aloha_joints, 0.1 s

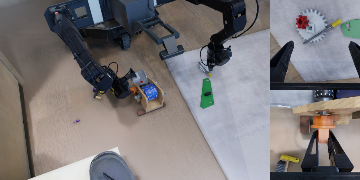R joints 28 102 -41 -47 4 -82, 221 -112 85, -1 50 -87, 100 -1 -2, 15. L joints 3 89 -43 -22 16 -57, 253 394 122, -8 32 -95, 82 -51 -24, 92. Camera 806 -337 1129, -47 20 -86, 39 92 0
[0.044, 1.546, -0.752, -0.384, 0.275, -0.996, 0.99, 0.486, 1.784, -0.721, -0.815, 0.062, -1.438, 0.16]

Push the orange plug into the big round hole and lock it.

[0.044, 1.546, -0.752, -0.384, 0.275, -0.996, 1.00, 0.488, 1.781, -0.719, -0.823, 0.060, -1.435, 0.00]
